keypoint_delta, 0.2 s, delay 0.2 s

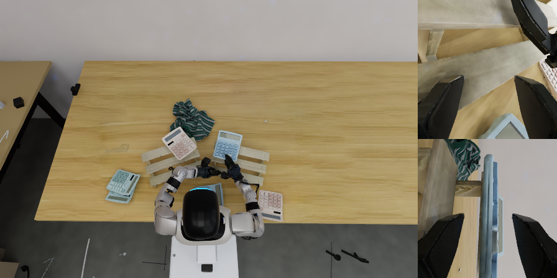R 86 1067 522, -46 0 89, -2 -100 0, 46. L 39 1127 476, 80 54 26, 58 -58 -57, 46. Camera 1192, 0 86 51, 100 0 0

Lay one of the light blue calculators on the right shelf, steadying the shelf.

R527498455497502500496493497 L496475495499507496491511500
